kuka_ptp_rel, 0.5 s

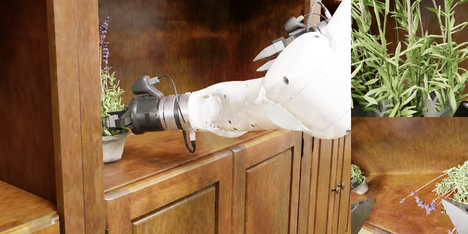R joints 69 -13 -100 -125 109 -11 -2, 474 -187 189, 77 49 -42, 34 -86 -37, 87. L joints 64 -59 -37 -83 -46 -8 57, 633 249 90, 93 33 -14, 33 -94 0, 22. Camera -91 884 284, 61 -76 -19, -78 -63 0

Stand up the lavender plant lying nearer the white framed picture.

L: PTP_REL {A1 0.05, A2 -0.16, A3 0.08, A4 0.38, A5 0.10, A6 -0.30, A7 -0.12}
L: GRIP(0.0)
